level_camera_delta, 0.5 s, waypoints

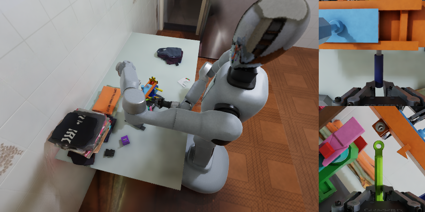R -84 943 711, -94 6 35, 18 -77 61, 12. L -221 875 701, -10 98 16, -48 9 -87, 13. Camera 1041, 0 82 57, 100 0 0

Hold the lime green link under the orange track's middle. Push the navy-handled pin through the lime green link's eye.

R488498503503502504488 L500500500500500500487
